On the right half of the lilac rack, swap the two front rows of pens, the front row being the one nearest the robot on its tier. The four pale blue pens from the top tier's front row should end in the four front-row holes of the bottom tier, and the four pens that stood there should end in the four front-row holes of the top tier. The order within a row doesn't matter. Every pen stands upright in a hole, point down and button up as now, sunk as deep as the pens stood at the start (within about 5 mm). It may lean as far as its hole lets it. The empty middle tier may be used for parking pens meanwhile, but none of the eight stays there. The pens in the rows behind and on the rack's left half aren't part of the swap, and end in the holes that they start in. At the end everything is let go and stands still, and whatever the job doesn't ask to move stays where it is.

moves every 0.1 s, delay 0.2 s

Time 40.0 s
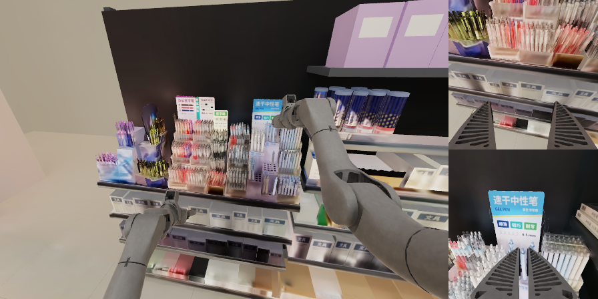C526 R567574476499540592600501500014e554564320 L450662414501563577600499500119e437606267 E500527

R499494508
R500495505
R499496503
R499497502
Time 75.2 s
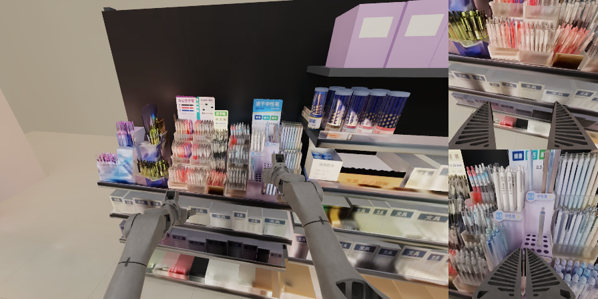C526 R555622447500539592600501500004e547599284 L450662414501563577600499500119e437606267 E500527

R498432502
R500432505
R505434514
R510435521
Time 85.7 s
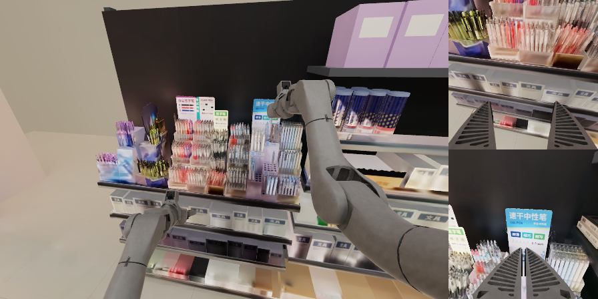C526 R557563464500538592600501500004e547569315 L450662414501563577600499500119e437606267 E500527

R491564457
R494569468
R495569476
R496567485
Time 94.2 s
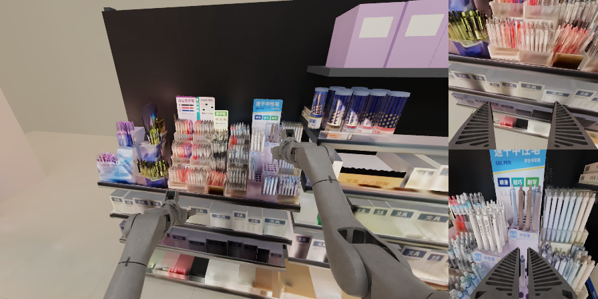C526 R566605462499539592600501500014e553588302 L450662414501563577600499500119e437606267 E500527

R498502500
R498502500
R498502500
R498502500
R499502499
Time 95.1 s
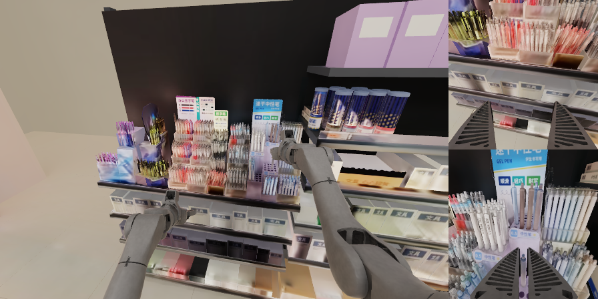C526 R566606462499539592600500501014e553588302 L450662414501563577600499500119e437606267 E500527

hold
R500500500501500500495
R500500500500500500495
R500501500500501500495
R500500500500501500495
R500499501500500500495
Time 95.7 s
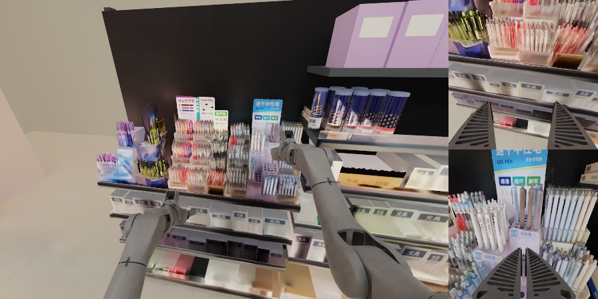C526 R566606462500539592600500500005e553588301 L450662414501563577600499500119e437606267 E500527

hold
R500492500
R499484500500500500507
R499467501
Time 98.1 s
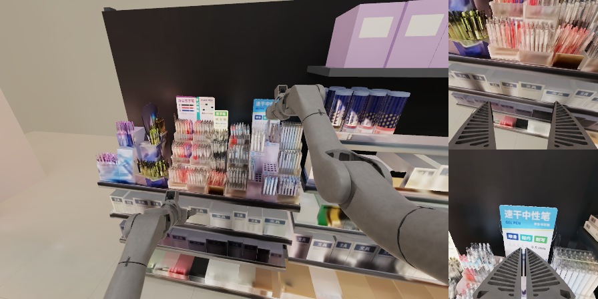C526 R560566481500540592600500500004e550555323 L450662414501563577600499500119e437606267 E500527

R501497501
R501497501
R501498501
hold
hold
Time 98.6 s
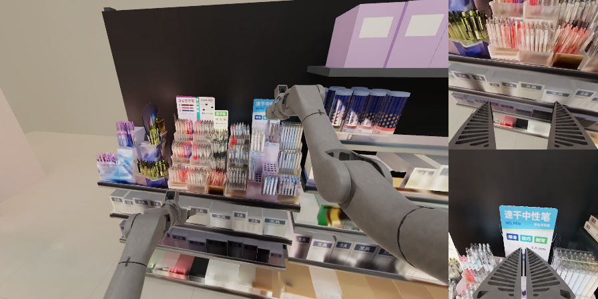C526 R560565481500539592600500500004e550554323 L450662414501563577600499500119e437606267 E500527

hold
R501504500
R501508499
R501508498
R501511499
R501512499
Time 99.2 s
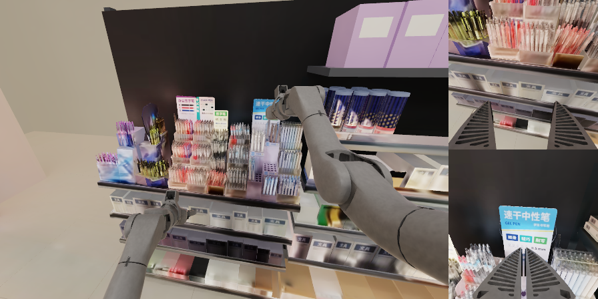C526 R560566481500539592600500500004e550555323 L450662414501563577600499500119e437606267 E500527

R502515499
R502516499
R502515500
R502516500
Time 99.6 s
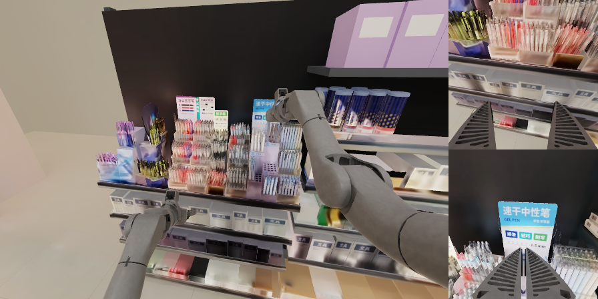C526 R560569481500539592600500500004e550557322 L450662414501563577600499500119e437606267 E500527

R502516499
R502513499
R501510499
R501509499
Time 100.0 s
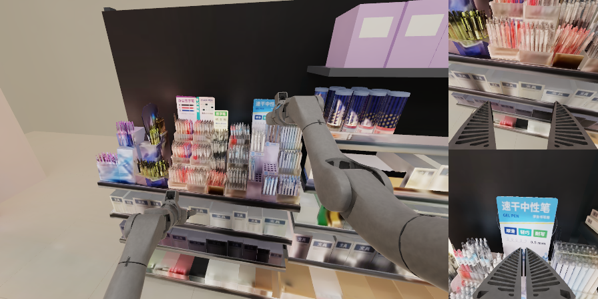C526 R561573481500538592600500500004e550559322 L450662414501563577600499500119e437606267 E500527

R501508498499500500514
R501507498499500500509
R501506499499500500505
R500506499
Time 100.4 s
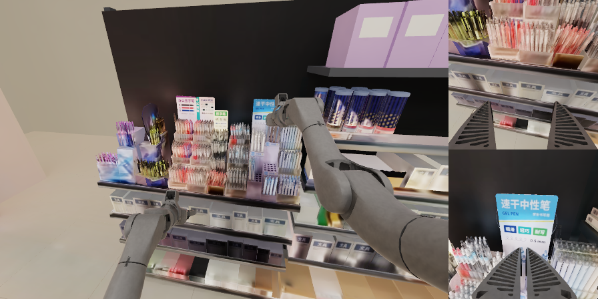C526 R561573481500538592600500500011e550559321 L450662414501563577600499500119e437606267 E500527

R500505499
R500504499
R500503499
R500502499
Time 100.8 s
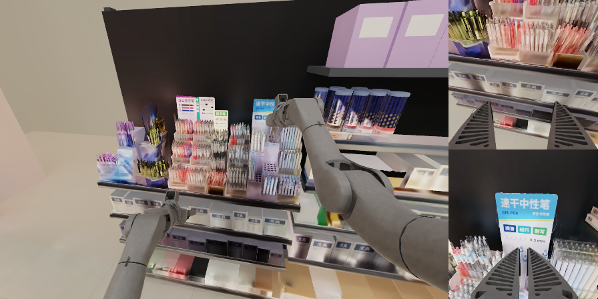C526 R561574481500539592600500500013e550559321 L450662414501563577600499500119e437606267 E500527

hold
R500500493
R500498487
R500499477
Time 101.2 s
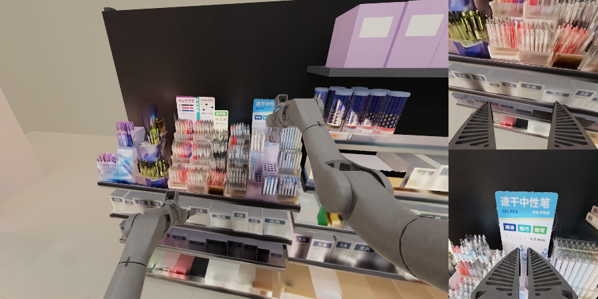C526 R561574480500539592600500500013e550561320 L450662414501563577600499500119e437606267 E500527

R500499470
R499501469500500500540
R499502471500500500540
R499503476500500500530
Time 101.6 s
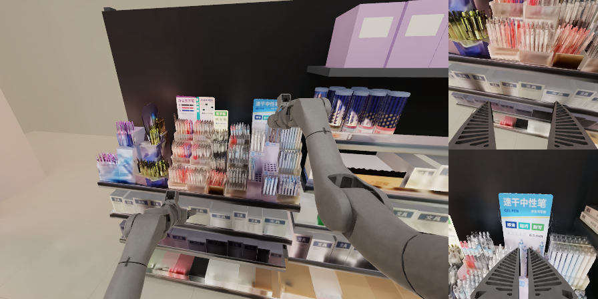C526 R561572472500539592600500500021e550568317 L450662414501563577600499500119e437606267 E500527

R499502481500500500511
R499502486499500500506
R499501490
R499500495
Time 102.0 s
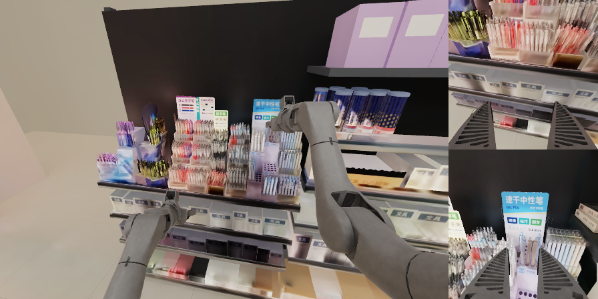C526 R561573462500539592600500500058e550575313 L450662414501563577600499500119e437606267 E500527

R499500498
hold
hold
hold
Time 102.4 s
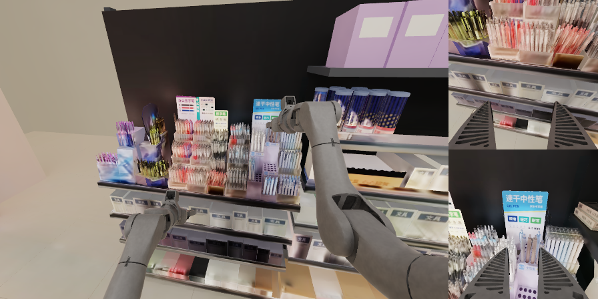C526 R561573461500539592600500500059e550576312 L450662414501563577600499500119e437606267 E500527

hold
hold
hold
hold
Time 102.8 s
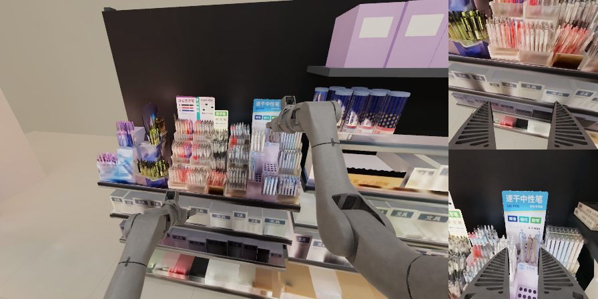C526 R561573461500539592600500500059e550576312 L450662414501563577600499500119e437606267 E500527

hold
hold
hold
hold
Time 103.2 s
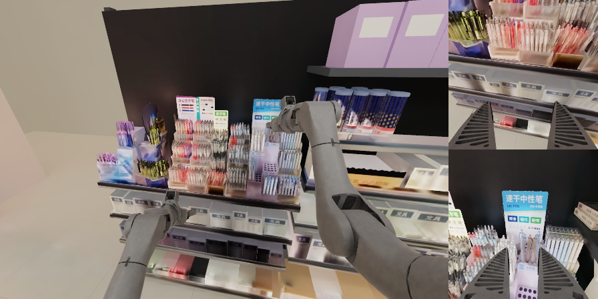C526 R561573461500539592600500500059e550576312 L450662414501563577600499500119e437606267 E500527

hold
hold
hold
hold
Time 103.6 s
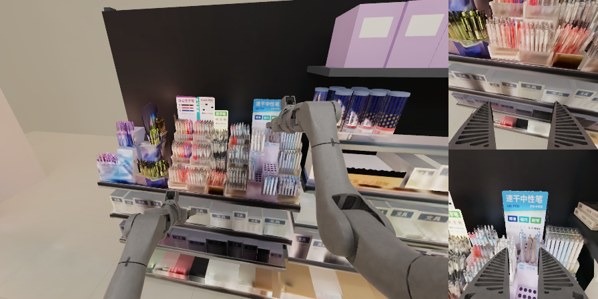C526 R561573461500539592600500500059e550576312 L450662414501563577600499500119e437606267 E500527

done
